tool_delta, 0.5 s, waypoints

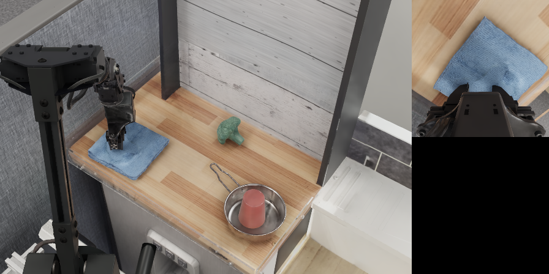R -153 750 659, 1 100 1, 6 1 -100, 30. Camera 771, 0 75 66, 100 0 0

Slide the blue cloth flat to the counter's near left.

R504519428499499500526
